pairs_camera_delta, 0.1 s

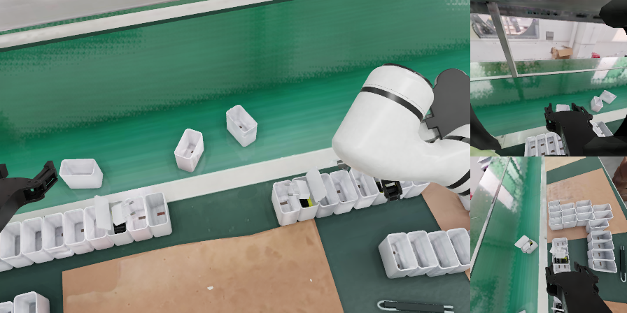R 231 24 674, 30 18 93, 23 94 -26, 61. L -296 21 611, -4 -44 90, 100 -7 1, 62. Camera 706, 0 -48 -87

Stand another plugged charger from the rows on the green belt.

R: position x=+2 y=+1 z=+7 rotation rx=-0.1 ry=+0.2 rz=-0.2 grip=+1
